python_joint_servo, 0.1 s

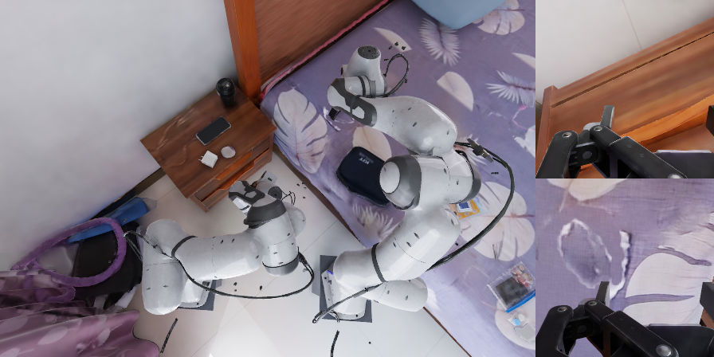R joints -16 30 24 -99 -14 126 -38, 663 -253 159, 0 1 -100, -77 64 0, 89. L joints -80 68 29 -130 -25 184 -61, 409 119 -177, 35 36 -86, -38 90 22, 89. Camera 10 18 1163, 31 1 -95, 7 -100 1
right.servo_j([-0.286, 0.521, 0.415, -1.732, -0.247, 2.207, -0.664])
right.gripper.move(0.089)
left.servo_j([-1.399, 1.185, 0.501, -2.269, -0.445, 3.209, -1.064])
left.gripper.move(0.089)

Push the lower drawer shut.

finish()
